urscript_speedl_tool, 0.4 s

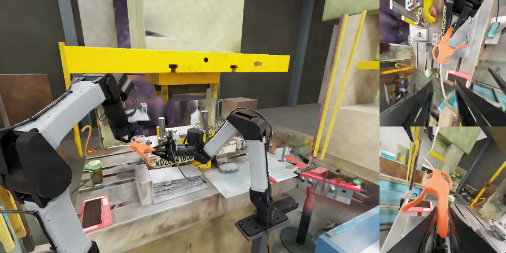R -156 341 738, -99 -5 -12, -9 -41 91, 21. L -239 229 628, -6 80 60, 47 55 -69, 41. Camera 584, 0 30 96, 100 0 0

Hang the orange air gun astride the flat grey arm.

speedl(in_tool([-0.001, -0.001, 0.000, 0.01, 0.00, -0.01]), a=5) # right
rq_move(255) # right
speedl(in_tool([0.001, 0.001, -0.001, 0.00, 0.00, 0.00]), a=5) # left
rq_move(149) # left
